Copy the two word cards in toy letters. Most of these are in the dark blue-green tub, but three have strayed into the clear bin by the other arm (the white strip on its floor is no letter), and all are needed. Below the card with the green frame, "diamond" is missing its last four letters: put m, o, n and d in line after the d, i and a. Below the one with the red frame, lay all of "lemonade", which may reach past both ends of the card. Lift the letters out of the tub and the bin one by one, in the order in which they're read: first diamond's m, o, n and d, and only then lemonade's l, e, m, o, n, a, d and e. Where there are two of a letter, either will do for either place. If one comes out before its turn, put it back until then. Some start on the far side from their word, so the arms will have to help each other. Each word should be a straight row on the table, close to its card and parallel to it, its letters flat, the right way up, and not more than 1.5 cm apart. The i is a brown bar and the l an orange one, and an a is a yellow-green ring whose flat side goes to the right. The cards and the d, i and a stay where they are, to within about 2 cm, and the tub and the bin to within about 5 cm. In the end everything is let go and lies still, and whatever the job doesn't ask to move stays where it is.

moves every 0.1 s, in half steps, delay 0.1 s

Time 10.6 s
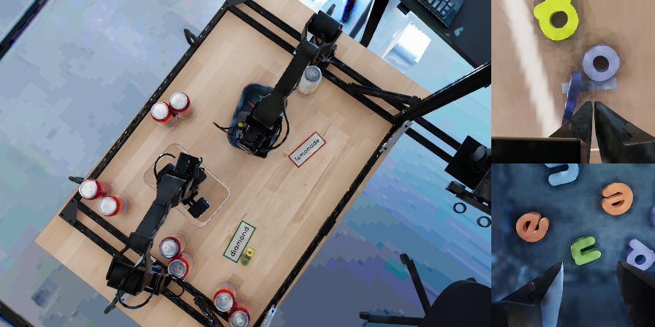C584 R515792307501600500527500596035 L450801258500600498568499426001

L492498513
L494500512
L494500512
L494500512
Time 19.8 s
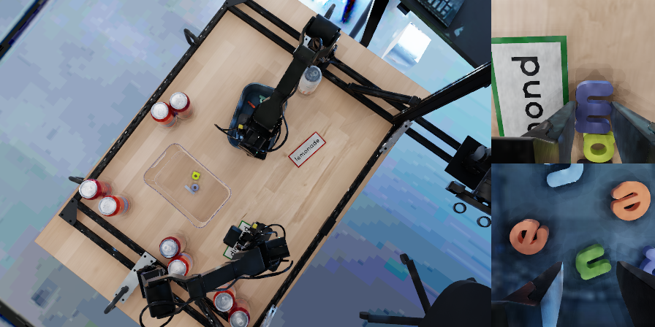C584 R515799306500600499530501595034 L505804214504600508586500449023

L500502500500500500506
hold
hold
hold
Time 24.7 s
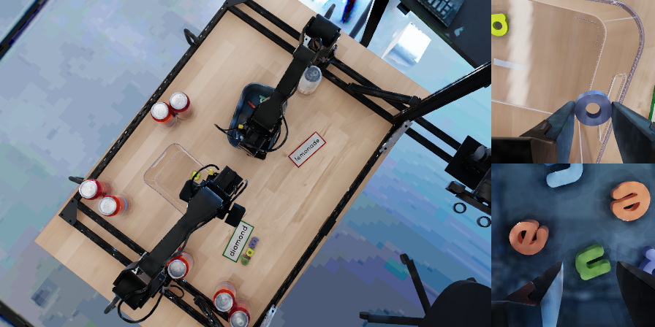C584 R515799306500600499530501595034 L478777245499600498589500454023

R505510504502492499500 L619556416499500498490
R513520508503482498500 L619582416
R510526507503486498500 L599600429500500500504
R504526502 L585600441
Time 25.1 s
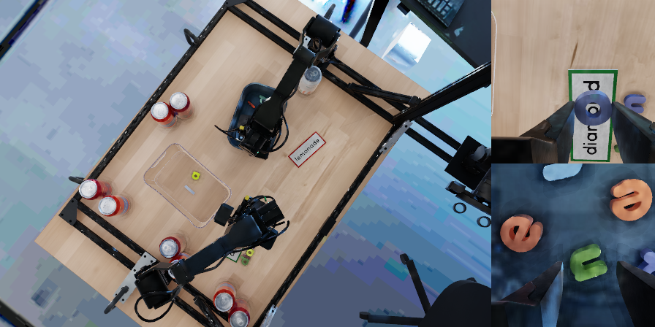C584 R515800307500600500525500597034 L498786230499600498588500453023

R501518502 L550584466498500501490
R500510500 L524564482
R500504503500500500481 L506536495500500500514
R501502502500500500481 L503518498502500499509
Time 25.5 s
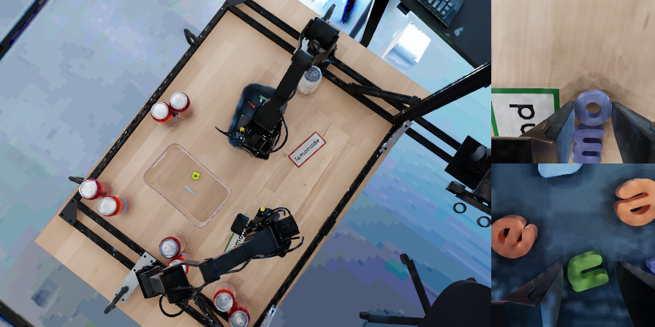C584 R516804307501600500522500598031 L510804222499600498588500453024

R501502502500500500488 L501506502500500500506
R500500500500500500490
R502500499500500500490
R500500500500500500490
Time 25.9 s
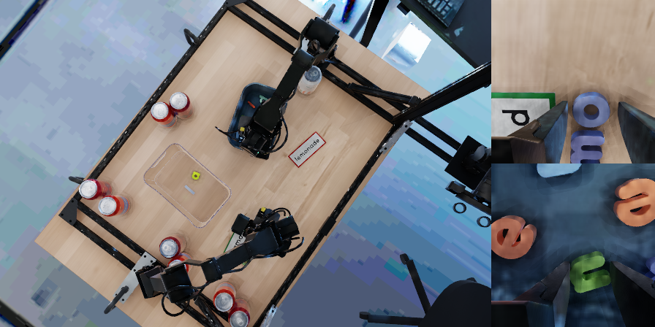C584 R516804307501600500522500598026 L510805222499600498588500453033

hold
R501488502 L487484489
R500476500 L478466479
R502432496500506500490 L450456455
R505396489500510500490 L430454434
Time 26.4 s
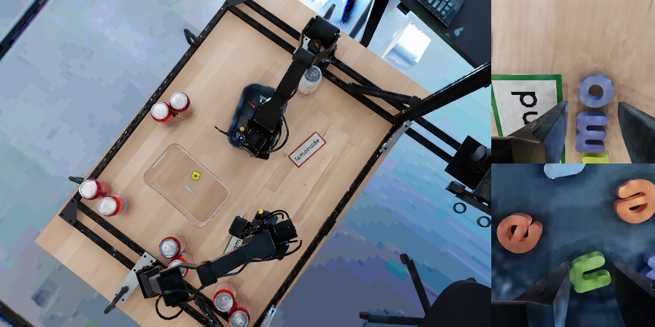C584 R515800307500600500522500597026 L507801219499600498588500453033

R505398462499530498490 L440472445
R505422442499546498490 L464490467
R504460410497568500490 L486500488
R506488392499582498490 L495498496
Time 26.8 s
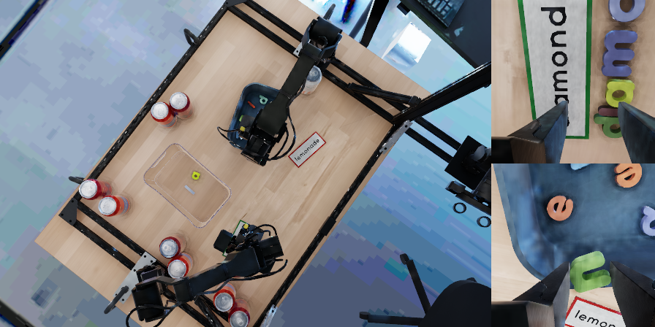C584 R517783298500600500545500589026 L497797210498600498588501453033

R504524383498588497490
R506546385498588497490
R505570405500572497490
R504582423500556497490
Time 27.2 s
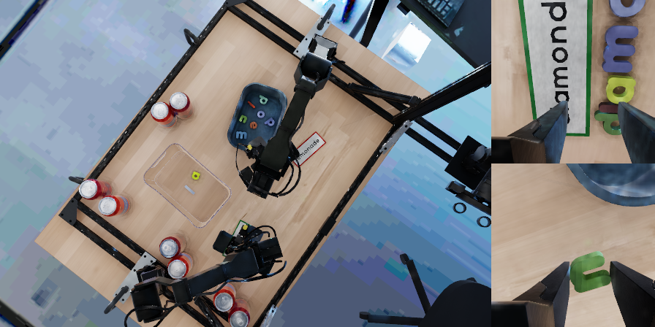C584 R519789275500600500587500550026 L497797210499600498588500453033

R500576453499532498490
R497562475499518498490
R499536491500506500514
R500520497500502500510
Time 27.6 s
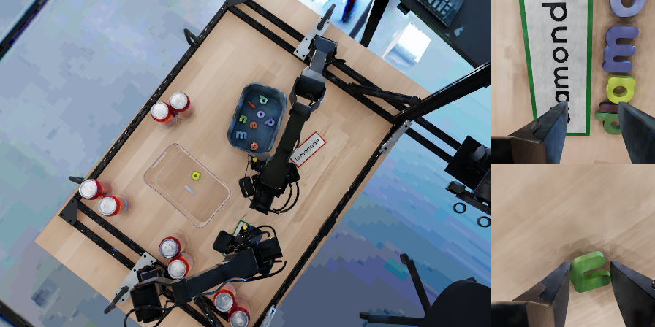C584 R519802266500600500595500531026 L497796210499600498588500453033

R500506500498502501507
hold
hold
hold
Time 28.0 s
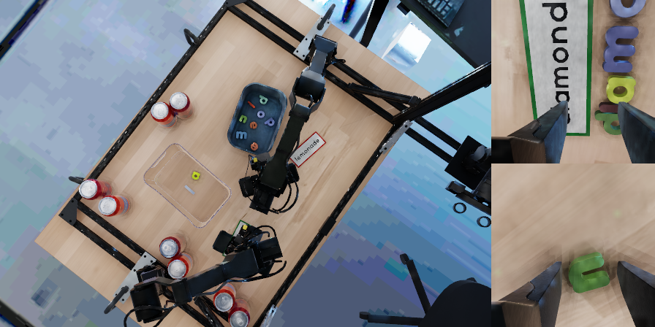C584 R519804266500600500596500529036 L497796210499600498588500453033

hold
R501482509500494500500
R501464519500488500500
R505424565503466500500 L504500509502494499500
R507390609504446502500 L508500521502486499500
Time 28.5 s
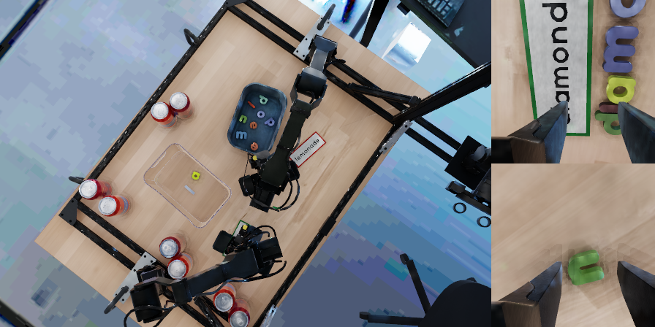C584 R519799269500600500594500535036 L497796210499600498588500453033

R510412643502426503500 L524500564502460499500
R512454659504416502500 L538500601499436498500
R510508658504416502500 L548498635499412498500
R507538650501420502500 L552498647499402498500
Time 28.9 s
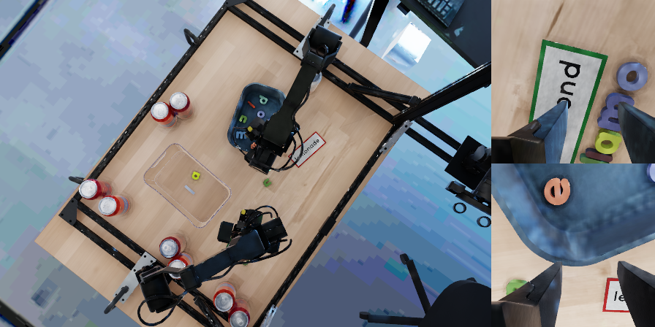C584 R521784298501600501565499576036 L503797224500600499599500484033

R506570611503440500500 L556498652499400498500
R503584572501460502500 L555502651499402498500
R503564532500482500500 L545512620499422498500
R501538512500492500500 L532522593499440498500
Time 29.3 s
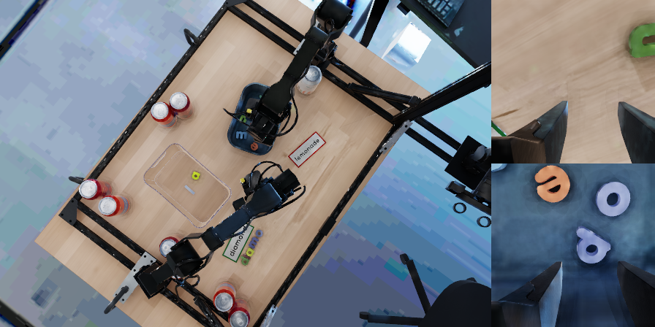C584 R521796318500600500532500595036 L514797253500600499587500549033

R499512498 L518522546500470500500
R501506502 L508512519500486500500
L504504502
L501502502
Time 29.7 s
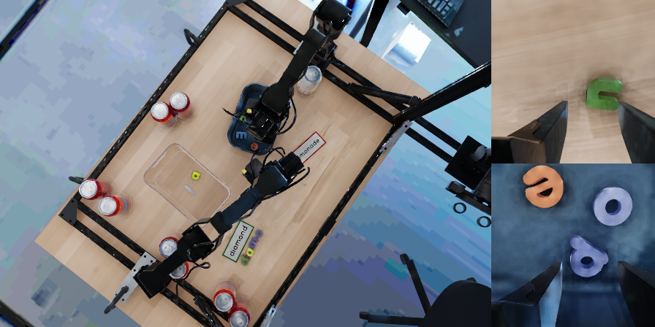C584 R521799319501600500530499595036 L517801261500600499575501566033

hold
hold
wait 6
L508506501500508500500
L516512505500516500500
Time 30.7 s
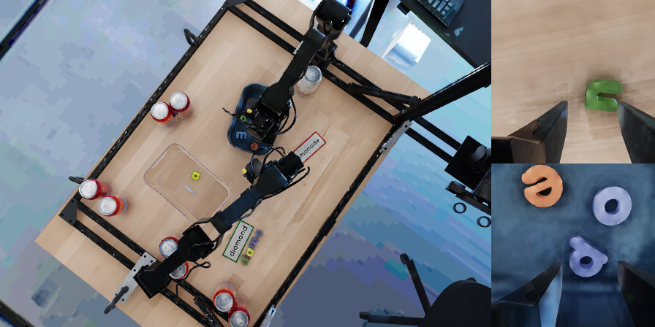C584 R521799319501600501530499595036 L517801262500600499575501566033

L512518503500512500500
L506522501
L499516498
L500510500
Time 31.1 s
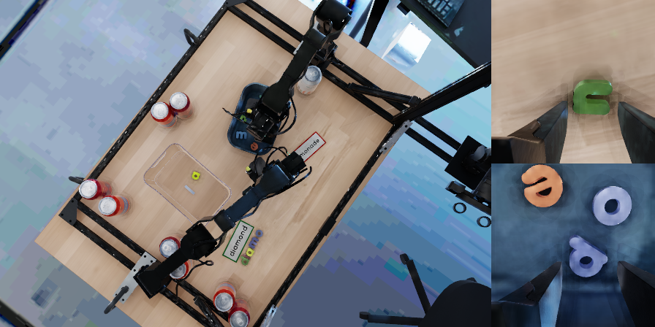C584 R521799319501600501530499595036 L519805262500600499580500561033

L500504500500500500482
L500502500500502500482
L498502501498500501489
L498502501498500501492
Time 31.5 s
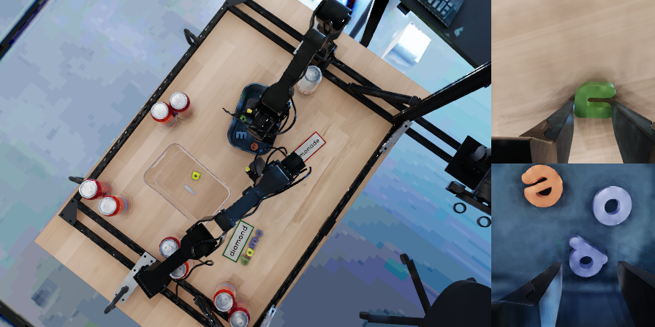C584 R521799319501600501530499595036 L519805262500600499580500561024

L500502500500500500492
L500500500500500500492
hold
hold
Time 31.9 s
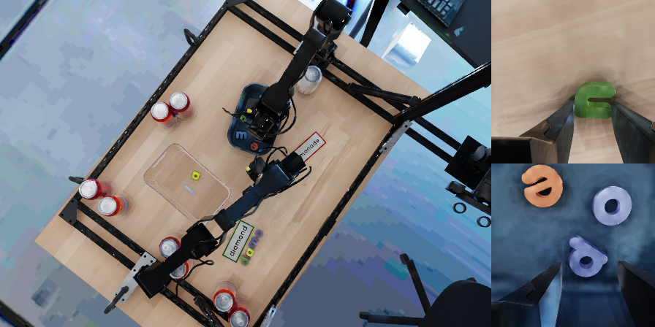C584 R521799319501600501530499595036 L519805262500600499579501561024

hold
hold
L497490490500510500490
L496482481500518500490
R500512500 L489480437500556500490
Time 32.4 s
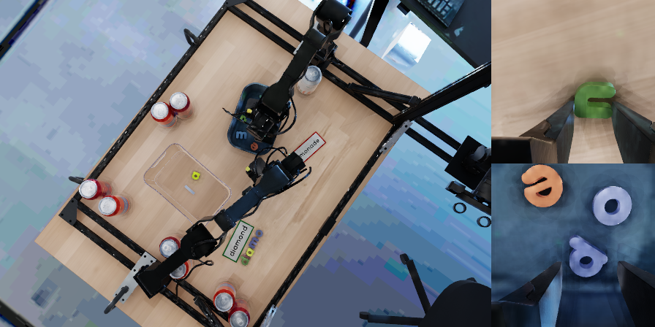C584 R521799319501600501530499595036 L519805261500600498582501558024

R500522500 L486482399501590502490
R500524500 L485496397501590502490
R500518500 L489504419503574500490
R500512500 L488508429501566502490
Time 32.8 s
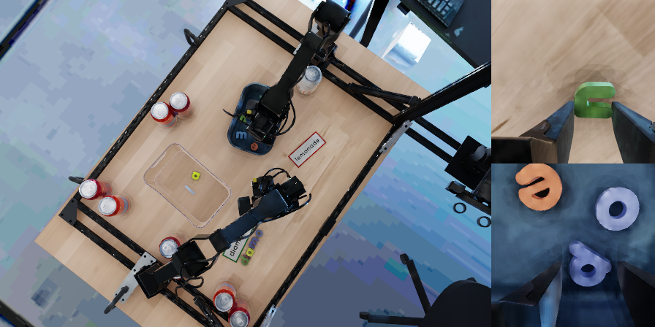C584 R521802319501600500530499595036 L516802244499600498600501509024

R501508502 L489506427501566502490
R501504502502500499482 L489512427500566500490
R500502500502500499482 L488520432500562500490
R499500498500500500489 L493518460500538500514
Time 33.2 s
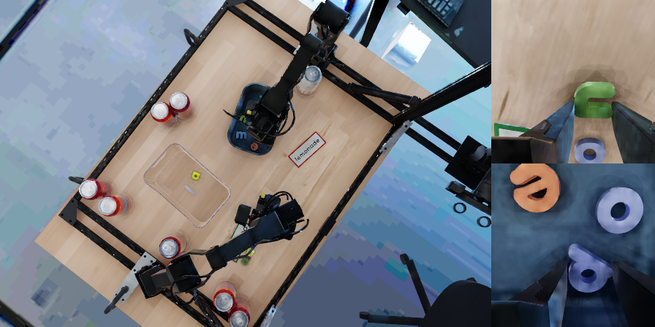C584 R521804319501600501530499595028 L513804231499600499593501464024

R499500498498500501491 L498508487502514499509
R501502502500500500491 L499502498500500500506
R501500502500500500491
hold
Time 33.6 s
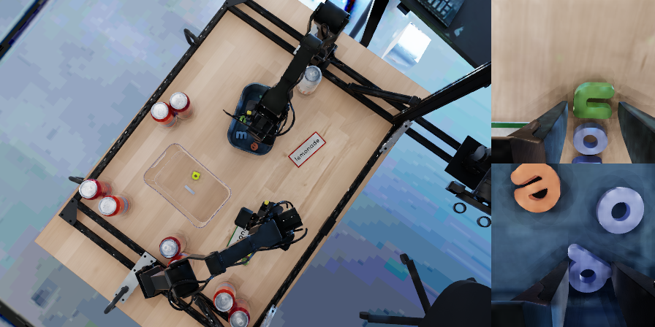C584 R521804319501600501530499595027 L513805227499600499588500453033

hold
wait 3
R499486498 L494488495
R500472500 L487478489
R500422490 L464460467
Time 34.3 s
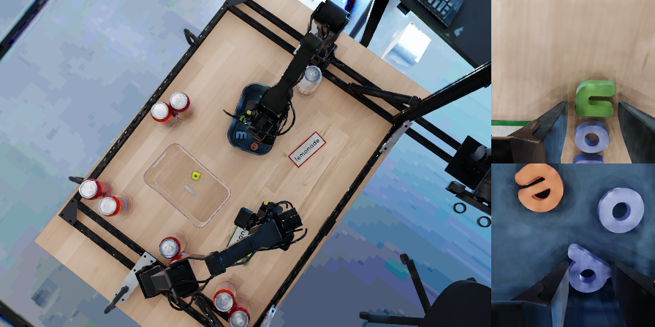C584 R521803318500600500530500595027 L513805227499600499588500453033

R503384483500502500490 L443448445
R500384448500508500490 L433464438
R497410421500514500490 L433484438
R494454386497518500490 L454498457
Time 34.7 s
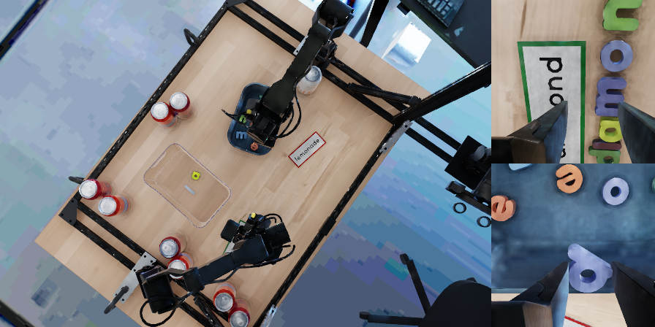C584 R521785314501600501532499595027 L502797218498600498588501453033

R492484370499520498490 L479498478
R490526359499520498490 L495496494
R490552357498520501490 L498496497
R493582381502518499490
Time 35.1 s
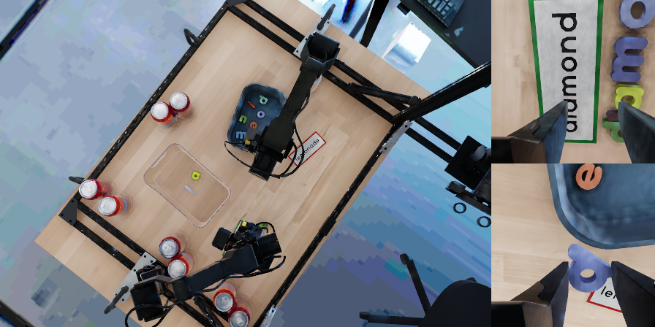C584 R520783286501600501546499589027 L496797212498600499588501453033

R492594397500516500490
R494586437500510500490 L503498500
R496570464
R498542487500502500514
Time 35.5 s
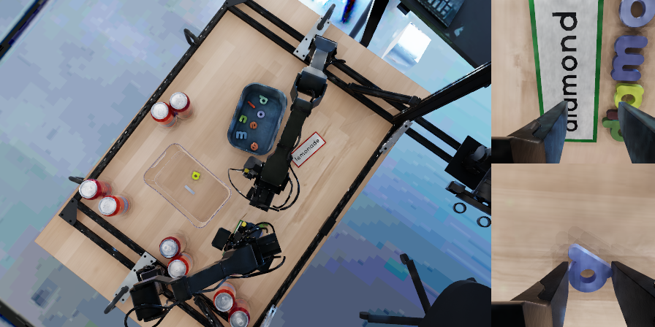C584 R519800269501600501554498584027 L496797212499600499588501453033

R496522495500500500510
R499508498500500500507
hold
hold
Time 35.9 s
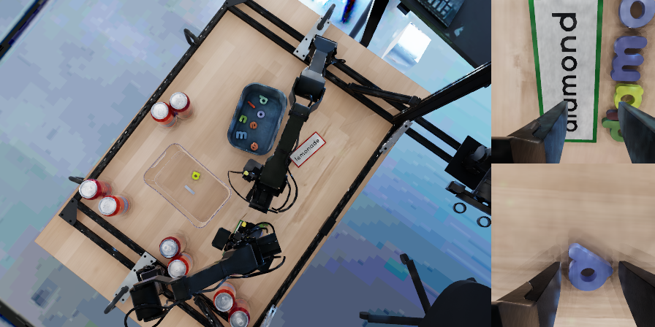C584 R519804268501600501554498584037 L496797212499600499588501453033

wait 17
R498484501
R500470503
R497426517498502501477
R496390532498502501477
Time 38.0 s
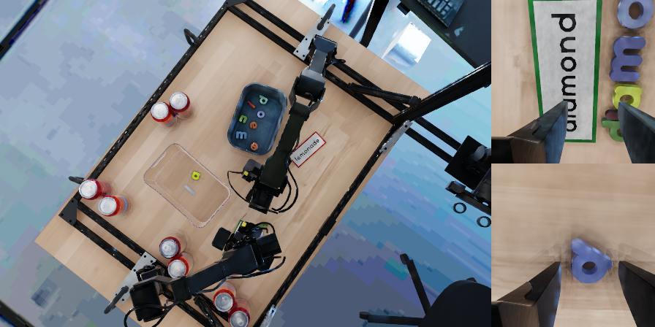C584 R518800268501600501554499584033 L496796212499600499588500453033

R488404575501508502486 L503494508500498500500
R482436612504510502500 L505490514500494500500
R474478638504512502500 L518488546500478500500
R472496646502514503500 L528490573500464500500
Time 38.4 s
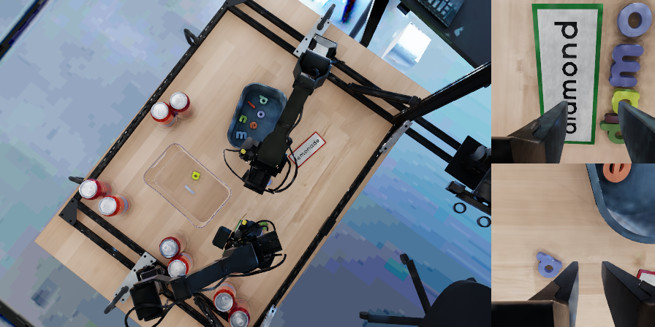C584 R516784285501600502559498581015 L497795215499600499590500456033

R471518652502514503500 L541494608500450500500
R470528650504514505500 L549496625500442500500
R473548643504512505500 L551498636500438500507
R474566638502512503500 L554498636500438497507
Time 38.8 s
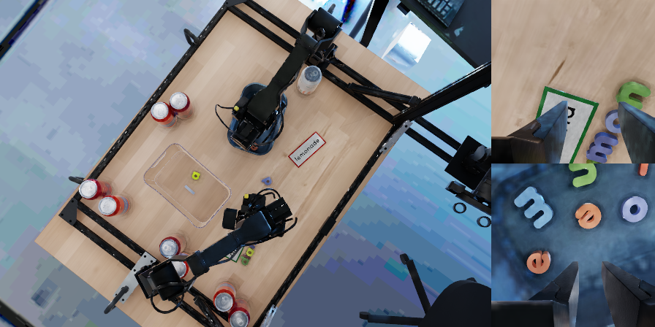C584 R511785311499600503565498576015 L505795232499600499599501485033

R480564598501510502500 L550508627500440497505
R487554564501506502500 L548516621499442498500
R493530525 L534524589500458500500
R497516510 L526528563502472499500
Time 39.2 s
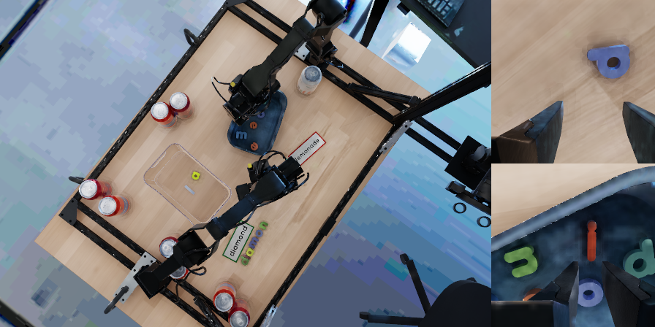C584 R507798332497600504570499571015 L516797260500600499595500530039

R498504501 L512522526500488500500
L507510513
L501506502
hold
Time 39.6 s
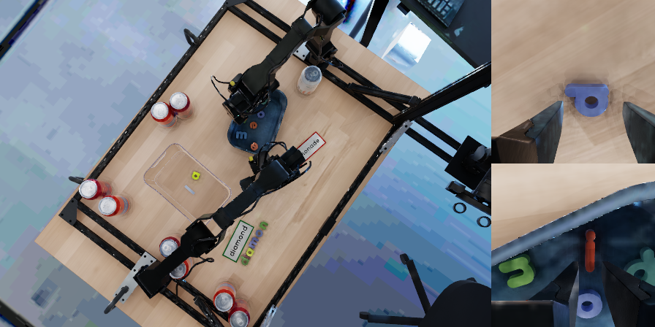C584 R507799333497600504570499571015 L518801265500600499592501539039

hold
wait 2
L496502501
L493508497
L494516502
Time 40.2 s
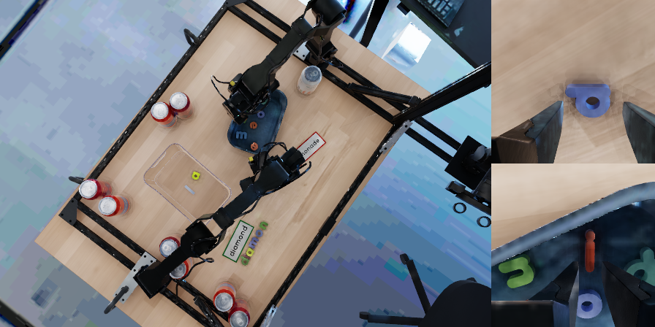C584 R507799333497600504570499571015 L518802265500600499592501539039

L497520502
L500516500
L500510500
L500504500498500501478
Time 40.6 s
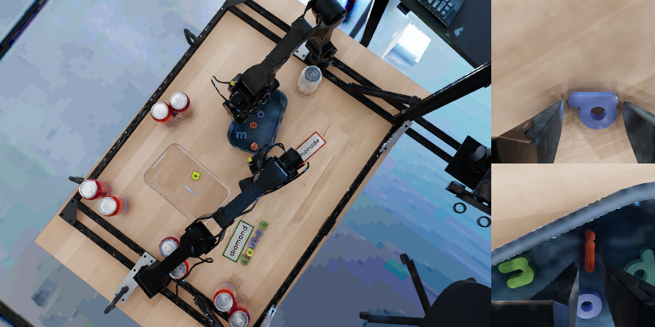C584 R507799333497600504570499571015 L517805265500600499592501539039

L500502500498500501478
L500500500500500500486
L498502501500500500487
L500502500500500500487
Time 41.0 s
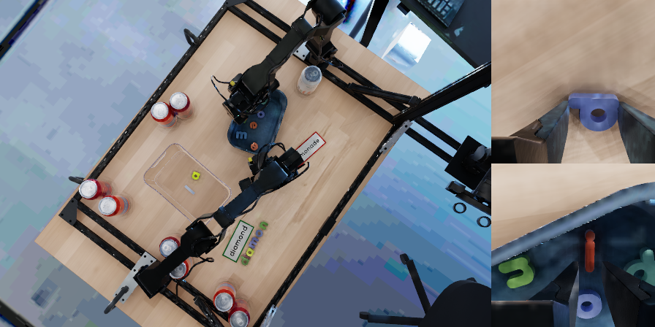C584 R507799333497600504570499571015 L518805265500600498592501539031

L498500501500500500487
hold
L500492493500506500490
L501486484500514500490
R502512499 L500480448501544502490
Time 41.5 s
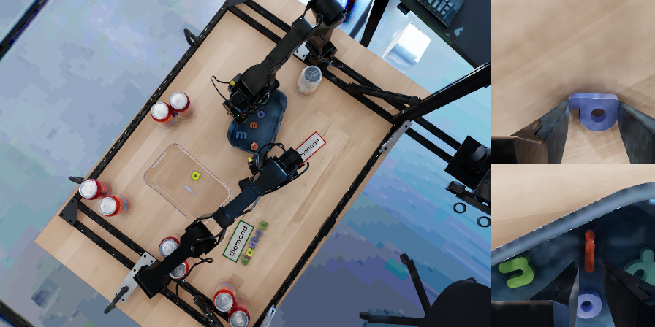C584 R507799333497600504570499571015 L517805265500600498593501538031

R503522500 L499480417501572502490
R501522502 L498494391501594502490
R501518502 L499506382501602502490
R499512498 L498518408501580502490
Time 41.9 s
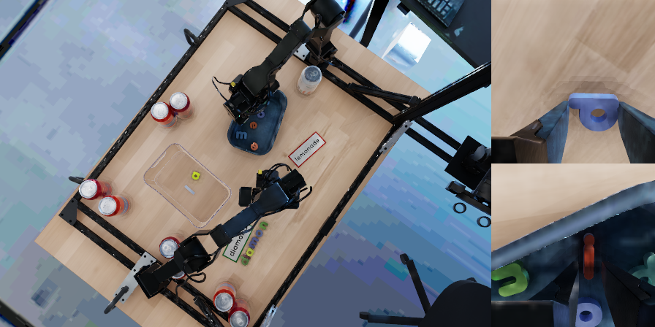C584 R507802333497600504570499571015 L517802248499600499599501486031

R500508500 L501520437500556500490
R500504500500500500486 L497514472500524500514
R500504500500502500486 L497510490501508502509
R500502500500502500495 L500502500500500500506
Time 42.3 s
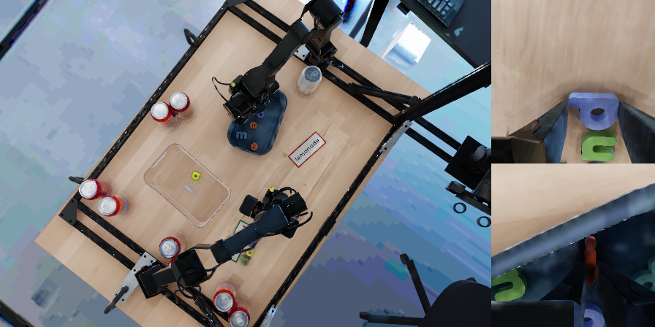C584 R507803333497600504570499571006 L516805237499600499588500453036

hold
hold
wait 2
L492490503
L487478507
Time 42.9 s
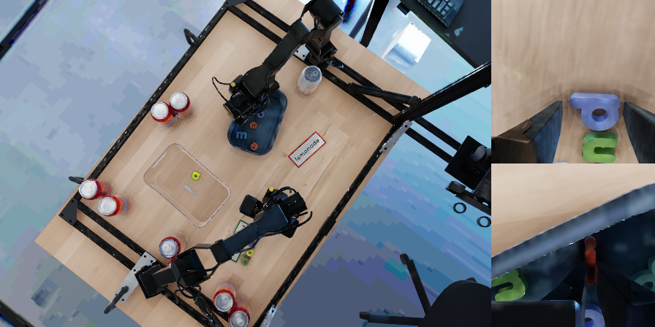C584 R507803333497600504571499571006 L516805237499600499588500453040

L455430523500502500500
L428390537502504499500
R504486492 L394378555501506502491
R510470483 L378388563501506502491
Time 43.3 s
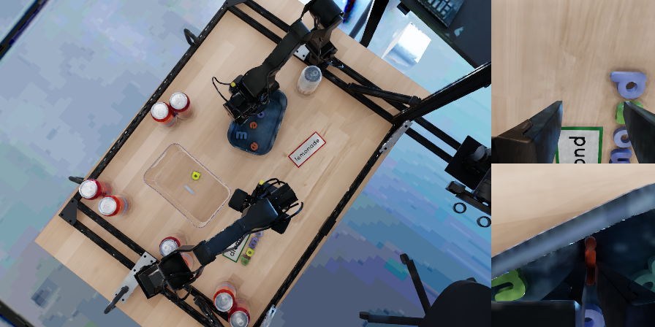C584 R507803333497600504571499571006 L509792241499600498588500453040

R525424445 L370428567501506502494
R542384415498502501496 L369466568501508502500
R556396380497504500495 L369510568501508502500
R563430365497506500496 L370532567500506500500
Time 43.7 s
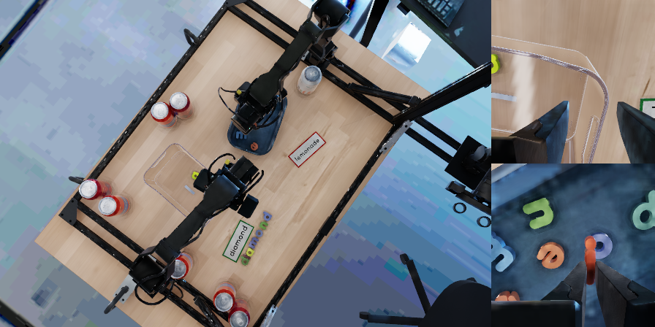C584 R512790323497600504571499571006 L484777254499600498586500449031

R566470359 L384568562500506500500
R568494359499504498496 L398594554
R564528357 L433596534501504502500
R565550354497506500496 L462582523
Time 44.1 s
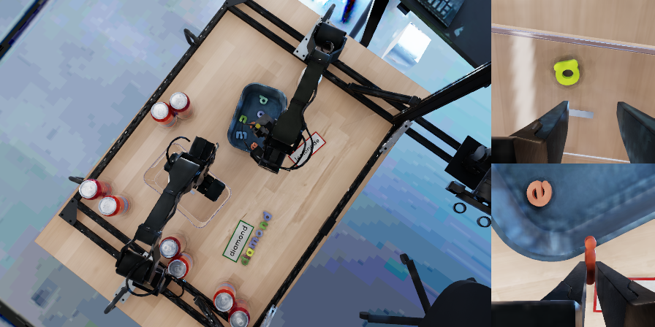C584 R526784292497600505573499568006 L459791268499600499584500445031

R561570369 L487548509
R555576379 L495526504
R535564418497502500496 L500508500
R520552453 L500504500
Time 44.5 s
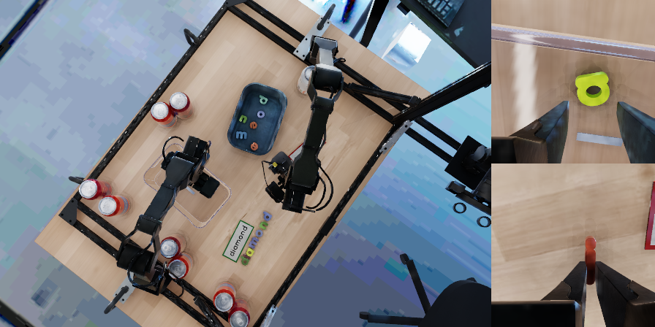C584 R538798268497600505574499567006 L455800269499600499584500445031

R506528481500502500514
R503512490500500500509
R499500496498500501506
hold
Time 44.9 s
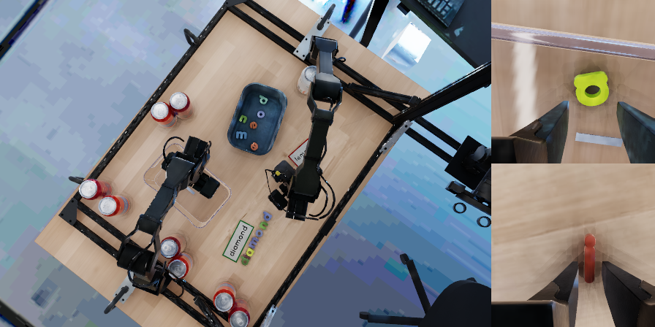C584 R539804264497600505575499566015 L456800269499600499584500445031

hold
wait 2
R495486506
R492472513499502498500
R472430547499504498518
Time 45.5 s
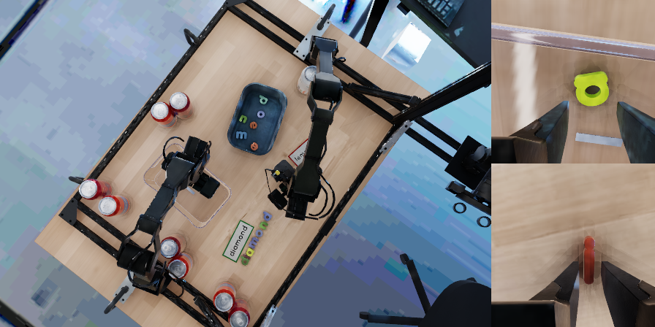C584 R538803265497600504575500566014 L456800269499600499584500445031

R456398579499506498518
R437408607497508500512
R429436623497510500500
R422478631499510498500
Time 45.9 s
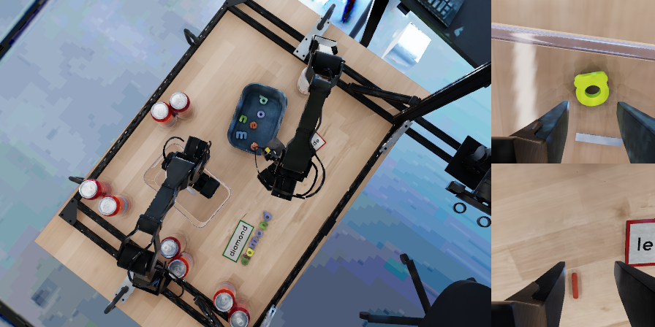C584 R529786281498600503579499562032 L456800269499600499584500445031

R422502628496510498500
R425540621499510498500
R429562610499508498500
R453570578
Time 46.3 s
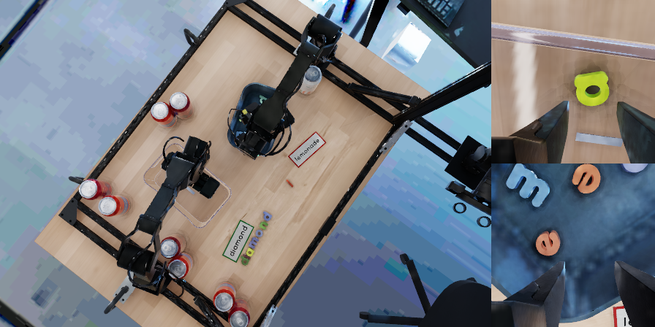C584 R514788306500600502583499556032 L455800269499600499584500445031

R469564549497504500500
R488540518
R496522505
R500508497
